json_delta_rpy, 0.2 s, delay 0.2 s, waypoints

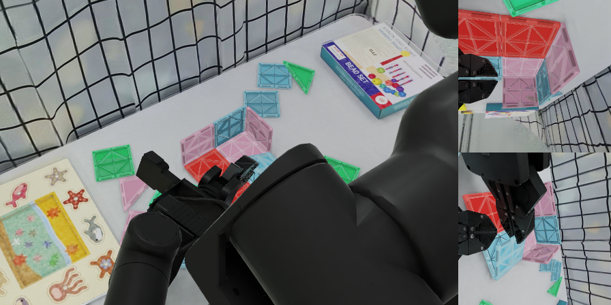R 364 -4 21, 85 -25 -46, -28 -96 -1, 0. L 414 -17 42, 39 -82 -41, 2 -44 90, 6. Camera -108 381 872, 53 -36 -77, -56 -83 0

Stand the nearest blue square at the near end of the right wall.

{"right": {"position": {"x": -3.7, "y": -1.7, "z": -3.9}, "rotation": {"roll": -0.6, "pitch": 1.3, "yaw": 0.5}}, "left": {"position": {"x": 3.3, "y": -9.5, "z": -6.0}, "rotation": {"roll": -0.1, "pitch": 0.0, "yaw": 0.1}, "grip": 0.00}}
